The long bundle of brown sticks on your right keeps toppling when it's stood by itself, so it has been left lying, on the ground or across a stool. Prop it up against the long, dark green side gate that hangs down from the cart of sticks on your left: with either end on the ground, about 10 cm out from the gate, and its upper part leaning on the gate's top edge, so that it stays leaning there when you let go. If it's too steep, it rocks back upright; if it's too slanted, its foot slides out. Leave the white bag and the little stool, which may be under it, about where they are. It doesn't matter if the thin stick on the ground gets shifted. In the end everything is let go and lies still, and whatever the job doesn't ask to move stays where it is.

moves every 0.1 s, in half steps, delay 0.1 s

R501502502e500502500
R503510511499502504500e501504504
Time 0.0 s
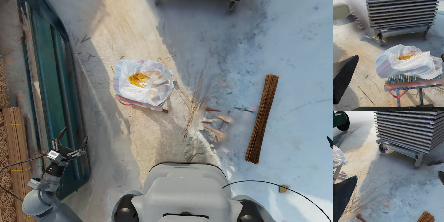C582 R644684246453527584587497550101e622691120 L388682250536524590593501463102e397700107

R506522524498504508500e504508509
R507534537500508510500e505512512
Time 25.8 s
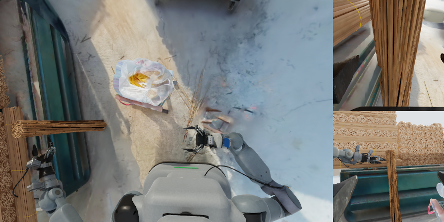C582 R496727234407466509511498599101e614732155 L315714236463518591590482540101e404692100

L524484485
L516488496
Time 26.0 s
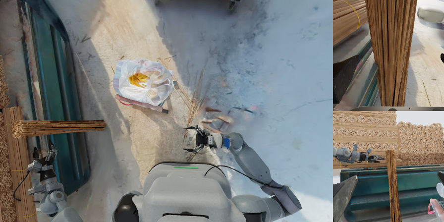C582 R496727234407466509511498599101e614732155 L318713234463518591590482540101e407691098

L506494500
L503496503
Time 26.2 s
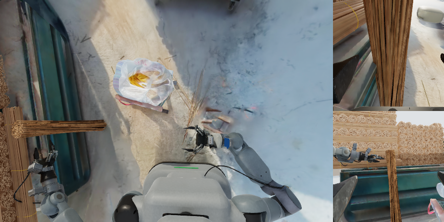C582 R496727234407466509511498599101e614732155 L319712233463518591590482540101e408691097

L501496502
L501496502
L501496502
hold
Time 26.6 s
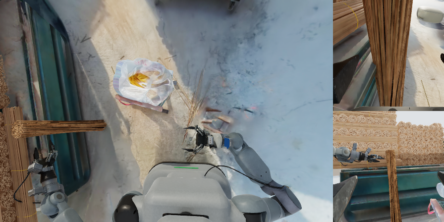C582 R496727234407466509511498599101e614732155 L319712233463518591590482540101e408691097

hold
hold
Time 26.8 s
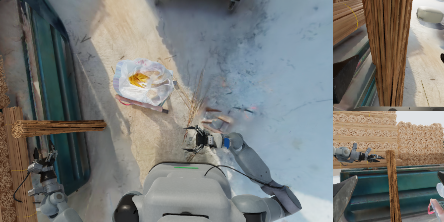C582 R496727234407466509511498599101e614732155 L319712233463518591590482540101e408691097

hold
hold
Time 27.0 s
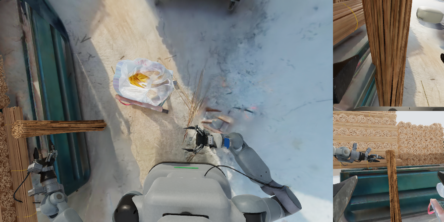C582 R496727234407466509511498599101e614732155 L319712233463518591590482540101e408691097

hold
hold
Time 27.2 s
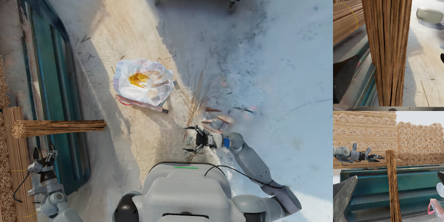C582 R496727234407466509511498599101e614732155 L319712233463518591590482540101e408691097

hold
hold
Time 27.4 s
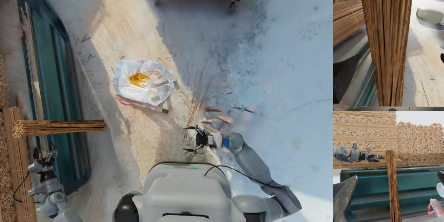C582 R496727234407466509511498599101e614732155 L319712233463518591590482540101e408691097

hold
hold
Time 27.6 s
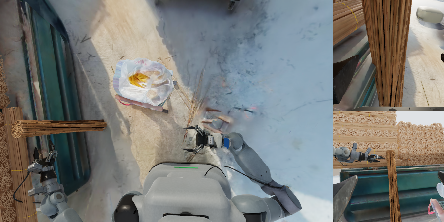C582 R496727234407466509511498599101e614732155 L319712233463518591590482540101e408691097

hold
hold
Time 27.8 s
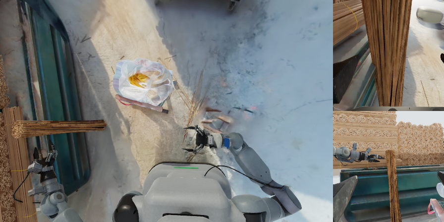C582 R496727234407466509511498599101e614732155 L319712233463518591590482540101e408691097

done
